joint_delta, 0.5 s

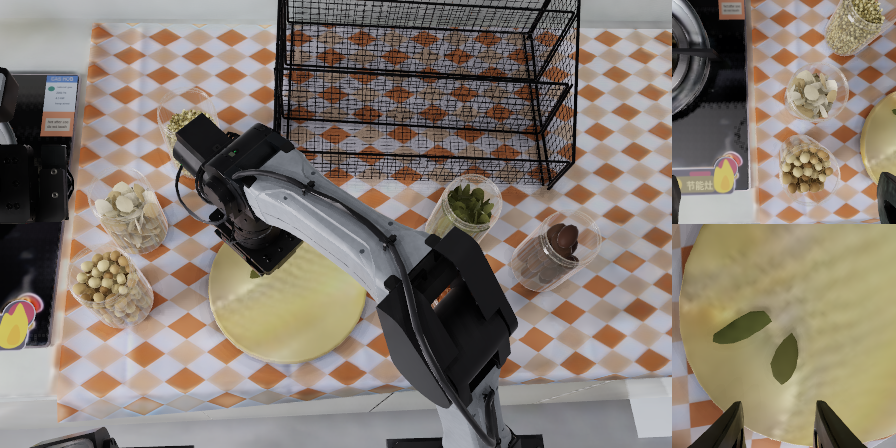R joints 44 116 95 -69 -1 89, 274 41 81, -2 1 -100, -70 -71 1, 36. L joints 12 77 97 -85 6 10, 272 270 299, 43 -2 -90, 0 -100 2, 97. Camera -2 6 878, 37 -8 -93, -3 -100 7

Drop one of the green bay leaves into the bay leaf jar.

R506508484518508513499 L499501498508502501501
